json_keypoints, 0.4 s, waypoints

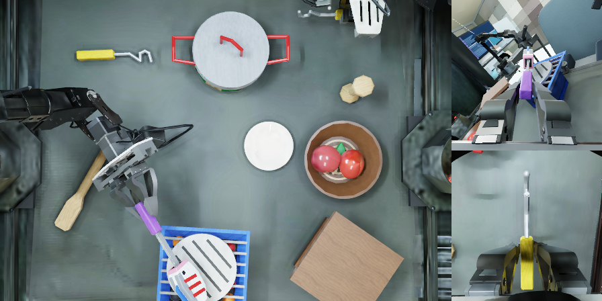R 293 -243 50, 0 17 -99, 100 1 0, 17. L -89 125 147, -84 -54 0, -42 66 -62, 16. Camera -2 -3 844, 3 -1 -100, 0 -100 1
{"right": {"points": [293.5, -263.1, 168.5, 274.7, -242.9, 50.3, 311.9, -242.5, 50.3]}, "left": {"points": [12.2, 189.4, 147.6, -96.4, 136.4, 135.9, -81.4, 112.8, 158.1]}}

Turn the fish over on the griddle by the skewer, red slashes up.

{"right": {"points": [293.6, -263.0, 168.6, 283.3, -242.8, 50.3, 303.3, -242.6, 50.3]}, "left": {"points": [16.8, 184.7, 149.5, -83.9, 119.6, 139.1, -82.9, 117.9, 159.0]}}
